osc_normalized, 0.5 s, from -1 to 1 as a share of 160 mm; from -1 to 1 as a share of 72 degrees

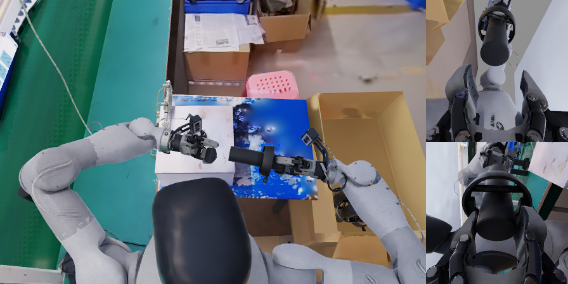R 318 -229 321, 19 98 0, 16 -3 -99, 52. L 355 -35 331, -21 -98 -3, 17 -6 98, 61. Camera -37 -38 1181, 44 1 -90, 0 -100 -1

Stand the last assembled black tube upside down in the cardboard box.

[0.147, -0.822, -0.173, -0.323, 0.213, -0.171, 0.51, 0.071, 0.324, 0.010, -0.003, 0.000, -0.001, -0.30]
